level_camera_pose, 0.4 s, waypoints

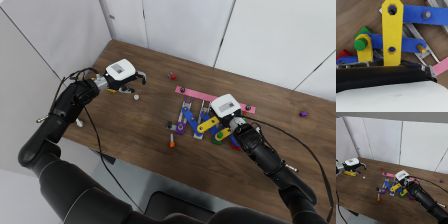R 207 733 334, 0 100 0, -52 0 85, 29, tips -46 133 169, -43 178 166, -39 122 101, -55 121 97, -76 122 92. L -123 675 448, 36 93 1, 80 -32 51, 40, tips 30 127 177, 28 184 175, 27 120 107, 46 120 106, 67 124 106. Camera 807, 0 90 44, 100 0 0
R552683333500600500448500585029t500500500i500500500m500500500r500500500l500500500 L469669362536593501580468551040t500500500i500500500m500500500r500500500l500500500

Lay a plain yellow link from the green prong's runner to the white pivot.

R552686334500600500448500585014 L469669362536593501580468551048
